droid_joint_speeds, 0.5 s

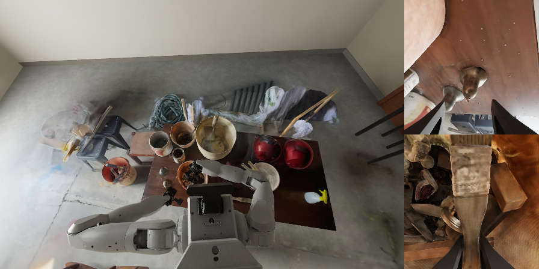R joints -40 -26 75 103 39 -34 78, 419 79 119, 5 17 -98, 81 56 14, 17. L joints 9 82 -64 -141 -51 38 54, 253 262 161, 35 2 -94, -77 57 -28, 49. Camera 48 35 1450, 47 -3 -88, -7 -100 0

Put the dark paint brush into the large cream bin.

[-0.16, -0.01, -0.05, 0.21, -0.02, -0.14, 0.26, 1.00, -0.01, 0.16, 0.14, -0.15, 1.01, -0.13, -0.62, 0.53]
